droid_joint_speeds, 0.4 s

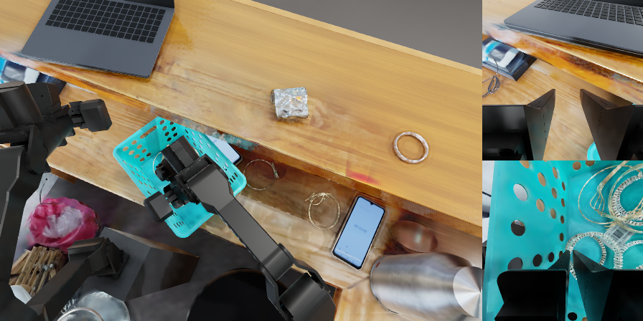R joints 62 142 126 -50 -22 6, 211 229 59, -14 52 -84, 85 -37 -38, 3. L joints 30 60 54 -32 1 -1, 283 473 221, 69 39 -61, 50 -87 2, 31. Camera 115 3 779, 32 13 -94, 38 -93 0

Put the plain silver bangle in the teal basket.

[0.00, 0.00, 0.01, -0.01, 0.01, 0.00, 0.64, 0.00, 0.00, 0.00, 0.00, 0.00, 0.00, 0.63]
